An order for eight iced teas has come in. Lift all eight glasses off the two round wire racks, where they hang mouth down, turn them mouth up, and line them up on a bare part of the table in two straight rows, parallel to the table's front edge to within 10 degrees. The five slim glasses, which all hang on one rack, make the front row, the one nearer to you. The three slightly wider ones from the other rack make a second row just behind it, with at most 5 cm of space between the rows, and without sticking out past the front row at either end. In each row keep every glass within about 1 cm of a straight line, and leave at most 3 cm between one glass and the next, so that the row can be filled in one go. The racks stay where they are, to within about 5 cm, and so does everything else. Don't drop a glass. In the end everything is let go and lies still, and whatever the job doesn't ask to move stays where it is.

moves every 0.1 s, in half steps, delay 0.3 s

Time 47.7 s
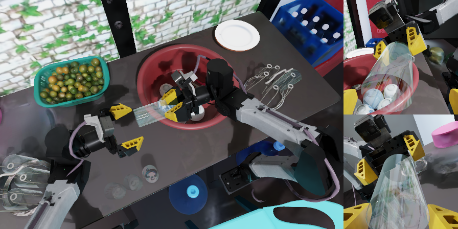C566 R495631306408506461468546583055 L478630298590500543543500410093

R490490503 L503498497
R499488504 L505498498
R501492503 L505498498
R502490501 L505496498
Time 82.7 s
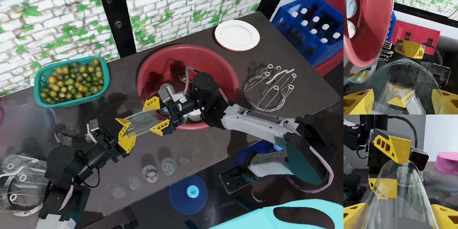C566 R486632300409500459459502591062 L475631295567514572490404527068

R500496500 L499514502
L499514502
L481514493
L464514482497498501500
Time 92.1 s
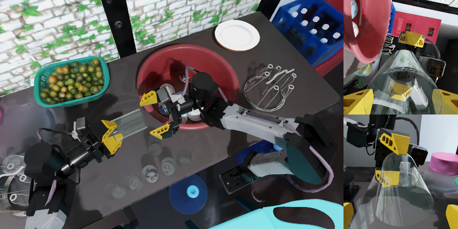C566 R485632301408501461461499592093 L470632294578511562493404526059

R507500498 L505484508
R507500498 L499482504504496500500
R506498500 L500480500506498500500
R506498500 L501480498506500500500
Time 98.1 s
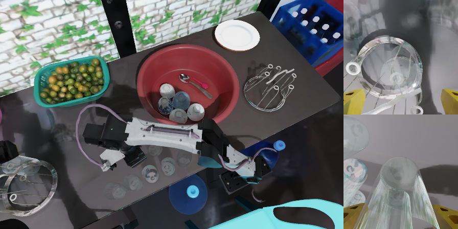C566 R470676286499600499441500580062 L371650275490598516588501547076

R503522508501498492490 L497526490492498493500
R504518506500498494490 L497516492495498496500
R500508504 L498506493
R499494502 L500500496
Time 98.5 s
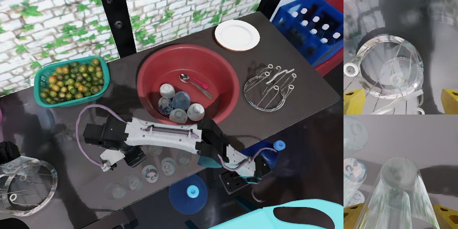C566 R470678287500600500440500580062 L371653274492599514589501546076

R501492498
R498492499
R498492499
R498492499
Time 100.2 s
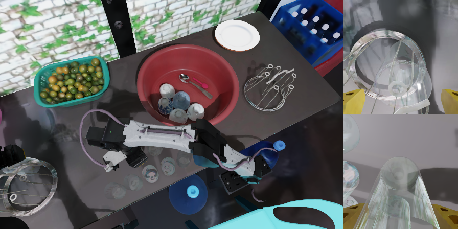C566 R470686287503600500440502580062 L371661273496599509588499547076

R503506499 L499510508
R503506499 L501508509
R503506497 L501508509
R503506499 L501506509
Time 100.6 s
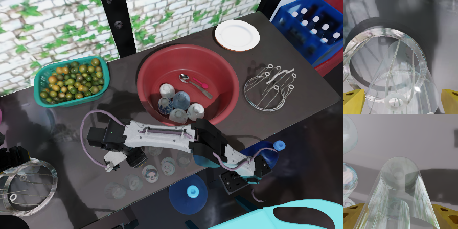C566 R470686287502600500440501580062 L371664273497600508588499547076

R504506500 L501506509
R505506498 L502506507
R507506498 L500506504
R507504498 L501504503
R505504498
R505504498
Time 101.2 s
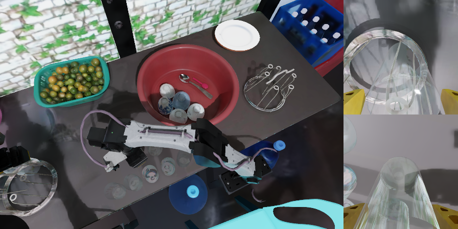C566 R469686287501600500440500580062 L371665273497600508588499547076

R504504500
R504504500
R503504499
R503504499
R503504499501500498514 L502498501500498500477
R503504499501500498514 L500498500500500500477
R500502500501500498510 L500498500500500500488
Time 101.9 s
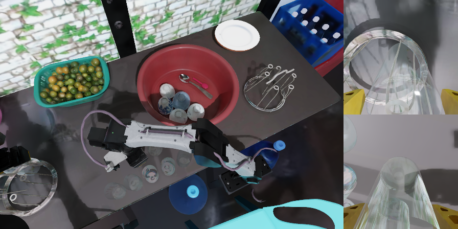C566 R470686288501600501440500580062 L370665273497600508588499547076

R496498500 L502498501499500502492
R496498500 L500498500499500502492
R493498502 L502500501500500500492
R493492502 L499490504
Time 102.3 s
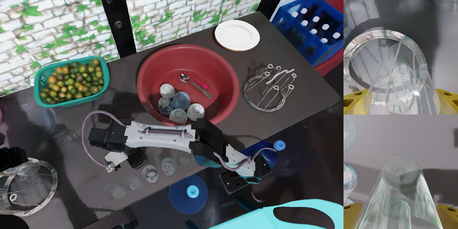C566 R470686287503600500440501580074 L371665273497600508588499548061

R490486503500500504500 L496482505501500503490
R489466502502500507500 L494456504503500503490
R491444501502500507500 L492432505506500507490
R489430500501500509500 L489382500517500517490
R489430502503500510500 L492346493524500527490
R491456501502500507500 L504334478531500531490
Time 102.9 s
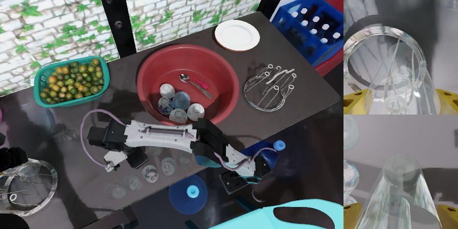C566 R470682287502600500440501580074 L371663273499600507588498548061

R491480501 L518328466535500537490
R497494507496510509520 L528354466536496533490
R499492513492516516520 L530388473537494527490
R500472515479532537510 L541428499545490511490
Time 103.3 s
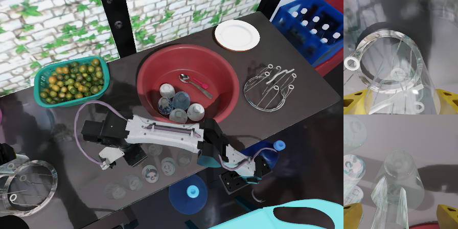C566 R469673288498600501440498580074 L372646272490598515588502548061

R499440519468548560500 L557460520551486496490
R503408520454556581500 L582468543568482479490
R509394514443556591500 L605462556581480467490
R520400508435544590500 L640452565594486446490
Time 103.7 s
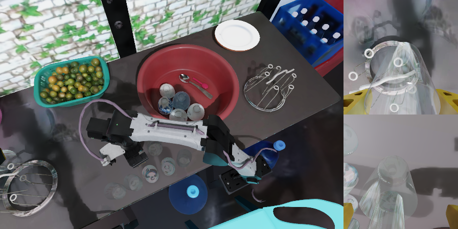C566 R467674292481598498450492586093 L376634271478592533585502552061

R531412503430532586500 L659448566600494432490
R539422498432516581500 L674450559594508414490
R546424492435504580500 L684454550583522403490
R557426486443488574500 L691460538567540395490
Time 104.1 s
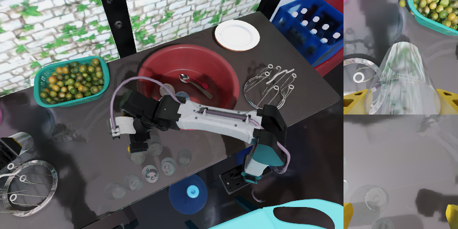C566 R466656300427568492481492598093 L391633281484571568578467553061

R566432481450476568500 L696462525555552393490
R571450478460466558500 L698474511535566393490
R574466475467460547500 L696486497517578395490
R569482471477458532500 L688496481496588406490
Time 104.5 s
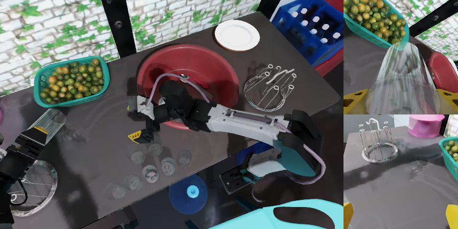C566 R471641305403520485485503599093 L415631292518535592559421518061

R562500473483458517500 L680508469480594415490
R544520476486466503500 L657518467469588436490
R531524480487474495500 L638522466461578451490
R519524484488482491500 L614510484467556470490
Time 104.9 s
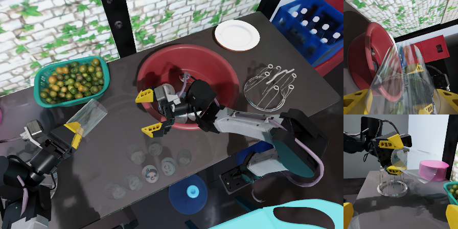C566 R482630304406488469469497595093 L444629295563503578521403486061

R513522490490490492500 L599494500477536482490
R507522494492494493500 L577482513490518492490
R505522498494496493500 L557466524503506497490
R505512493497496497500 L530464529509496499490
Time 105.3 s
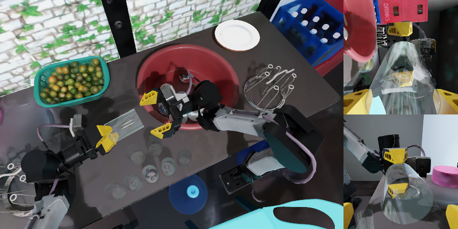C566 R485631302409486460460499591093 L466635292587498550497400501061

R506506490 L512468524509492499490
R505504491 L500470517508492501490
R505502493 L497468514510494502490
R505502493 L498466510513496501490
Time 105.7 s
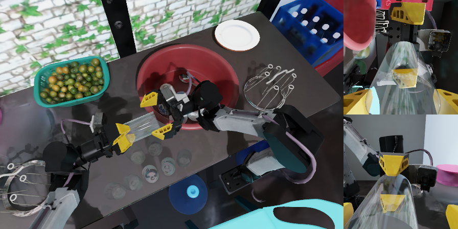C566 R486631301410487459458501591093 L475636294589499546496400505061

R505502493 L499462508514498501490
R505502493 L499462508514498501490
R505502493 L499464508514498501490
R505500493 L500468506512498502490
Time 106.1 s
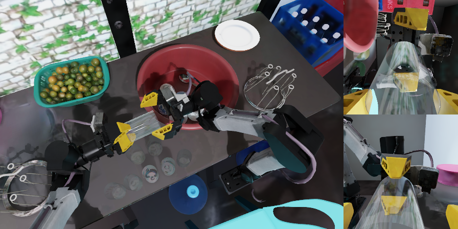C566 R486631301410487459458501591093 L474636294588499547495400507061

R502498494 L499476504510498502490
R502496494 L500484500508500501490
R501496498 L501490498
L501492498
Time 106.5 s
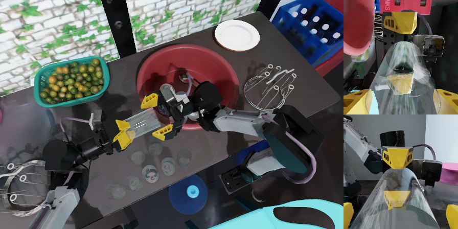C566 R486632300410487458458502591094 L474633296588498548496400504061

L501494498
L501496498
L501496498
hold
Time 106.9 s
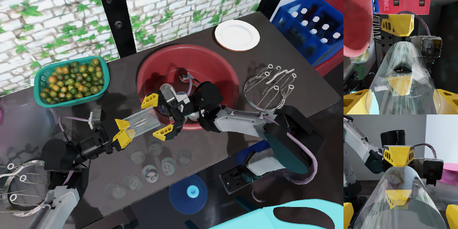C566 R486632300410487458458502591094 L474633296588497548496400502061

hold
hold
R500498500501500503460
R500498500501500503460
R500500500501500503480
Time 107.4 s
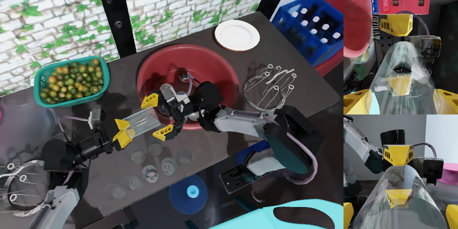C566 R486632300410487458458502591094 L474632296588497548496400501061

R500502500502500501493
R500502500500500500493
R500502500500500500493
L498500499498498499524
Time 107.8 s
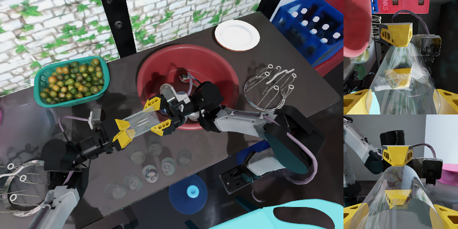C566 R486631300410487459458501591061 L475632296588497547496400501061

L498500499498498499524
L498502499498498499516
L499510502
R499498504 L499512504
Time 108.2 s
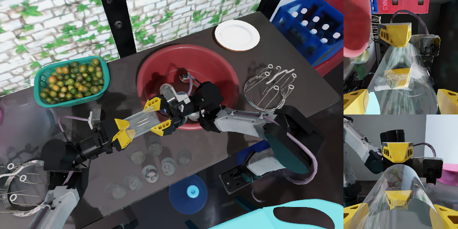C566 R487632300410487458458502591061 L475631295588496547496400499083

R499498504 L499512502
L482512491
L465514480
R487492499 L437510469496496500500
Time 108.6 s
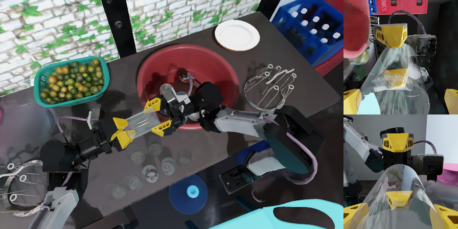C566 R487632300410487458458501591061 L474630295588496548496400499084

R479486498500504500490 L416510461496494500500
R457486494500510494490 L404500467497484501500
R438478493504516491490 L399496472496476500500
R416478489515520484490 L389488470496466499500
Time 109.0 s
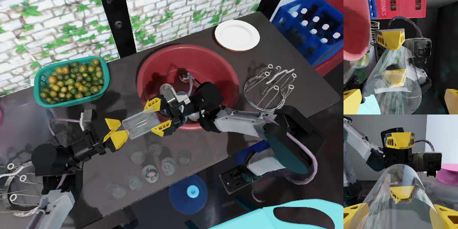C566 R486633300410488458457504590061 L465629294585495553497400496084

R404478486524524477490 L378484467498458499500
R400486480538522470490 L381484464498456499500
R401494479547518467490 L390488462498458499500
R404506477558508461490 L416496463498466499500
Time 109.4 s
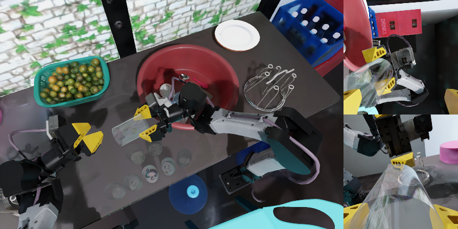C566 R474640296408507463465522591061 L446623290572494569500400490084

R409524475563500454490 L434502466496474499500
R420530469571486450490 L460512476493486495500
R426528465575476452490 L476518484492492493500
R437530465576462453490 L490524492490498492500
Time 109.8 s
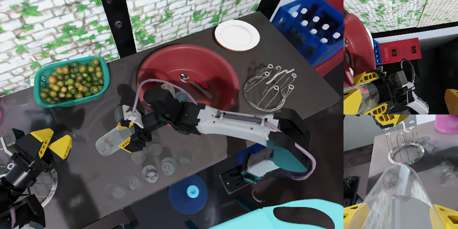C566 R460647288416545470474517595061 L429617285554492584506401487084

R445536466575454450490 L496524494490500492500
R462554477564452452490 L496524494492500493500
R473570487552454456490 L496524494493500495500
R490584503533466464490 L496524494491500495500
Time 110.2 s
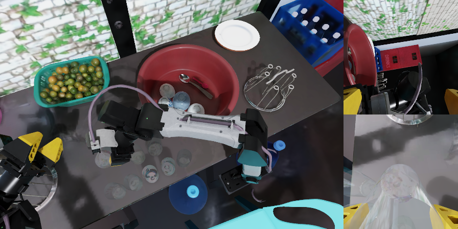C566 R453657280448582478460499592061 L427616283551492586506401487084

R499590513519476469490 L500520496493502495500
R508568514509486478490 L499512502
R507544509503492486490 L500506506
R503512503501494496490 L497502507
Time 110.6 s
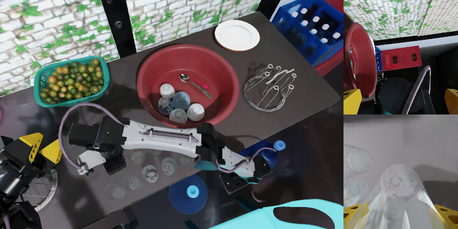C566 R451673278476596488443496582061 L426618283550493586504401490084

R503496499 L497500507
R501494496 L497502507
R501494496 L497502507
R501494496 L497502507
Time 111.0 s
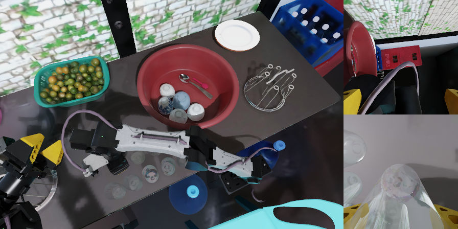C566 R452679279483598490442498581061 L426619283551494586504401490084

R501494496 L497500507
R501494496 L498498506
R500494496 L499496502
R500494496 L499494502
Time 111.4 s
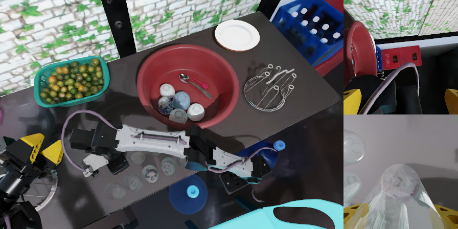C566 R452679279483598490441498581061 L426619283551494586503400491084

R500496496 L500494500
R499498497 L500494500
R499496497 L500494500
L500494500
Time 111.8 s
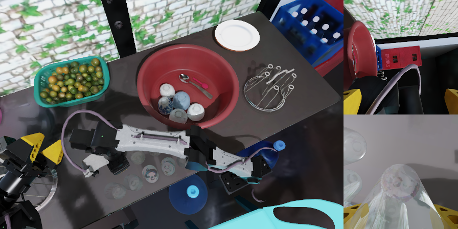C566 R453679279483598490440498580061 L426620283551494586502400492084

L500494500
L500494500
L500496500
hold
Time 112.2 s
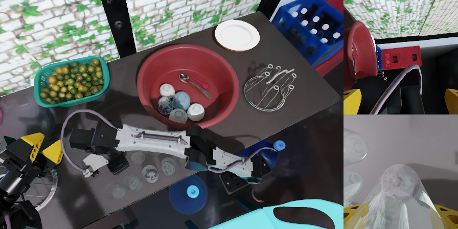C566 R452678279482598489440498580061 L426619283551494586503400491084

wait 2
R503516499499500497490
R506528500498500493490
R506542500499500491490
R508554501500500489490
R508554501500500489490
R508548501500500489490
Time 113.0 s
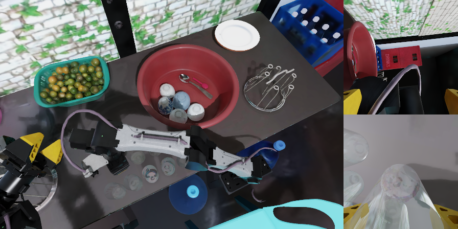C566 R452679279483598489440499580061 L426619283551494586503400491084

R504528501500500496490
R499516502
R501510503
R501508503
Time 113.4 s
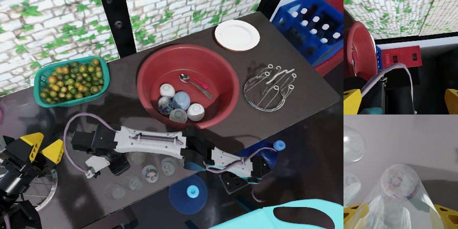C566 R453685279486598488440501580061 L426619283551494586503400491084

R501506503
R501506503
R501504503
hold
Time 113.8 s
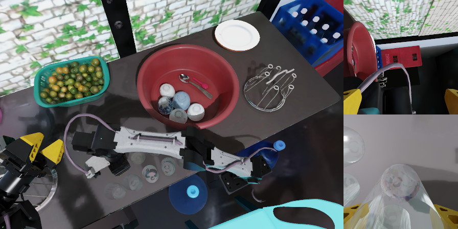C566 R453685279486598488440501580061 L426619283551494586503400491084

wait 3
R501502503500500500515
R500502500500500500515
R500502500500500500511
hold
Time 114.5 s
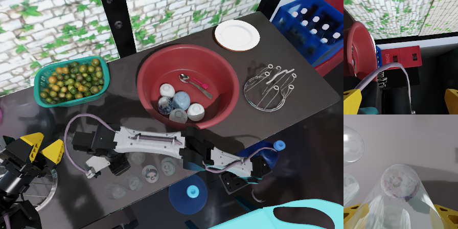C566 R453685279487598488440501580064 L426619283551494586503400491084

hold
hold
R502496501
R502488501501500503500
R498450499503500510500
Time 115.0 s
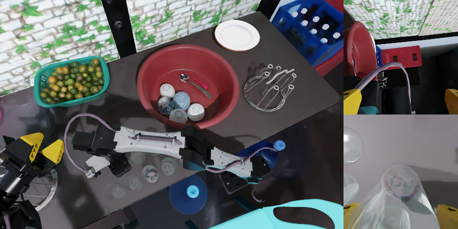C566 R452685279486598488439501580075 L426619283551494586503400491084

R497412501502500516500
R498388499503500520500
R494374500503500525500
R496398500503500520500
R496424499502500516500
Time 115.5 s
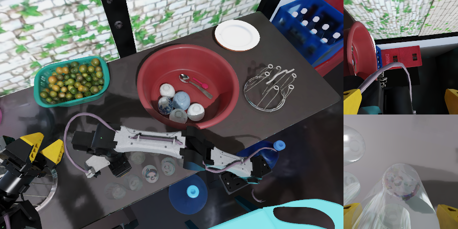C566 R453682279485598488439500580075 L426619283551494586503400491084

R510444506501502509500
R523448511
R545422522
R559398530502502507500
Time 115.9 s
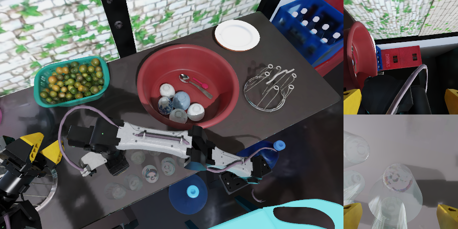C566 R452674279480597489440497580075 L426619283551494586503400491084

R554394526502500507500
R548406519502498507500
R522446504502496507500
R508470495502496505500
